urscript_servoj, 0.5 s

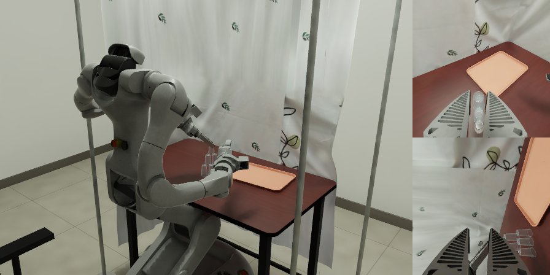R joints -119 -1 14 -119 94 -45 6, 465 -96 209, 84 54 -1, -1 -1 -100, 43. L joints 66 54 29 -131 -80 58 29, 530 64 165, 59 -42 -69, -57 -82 0, 35. Camera -930 -1144 890, 72 61 -34, 65 -76 0
servoj([-2.0721, -0.0122, 0.2526, -2.0753, 1.6417, -0.7819, 0.1072]) # right
rq_move(164) # right
servoj([1.1558, 0.9391, 0.5043, -2.2817, -1.3931, 1.0052, 0.5107]) # left
rq_move(180) # left

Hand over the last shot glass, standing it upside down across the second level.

rq_move(163) # right
servoj([1.5963, 1.2124, 0.1577, -2.4952, -1.3362, 0.6717, 0.3777]) # left
rq_move(128) # left
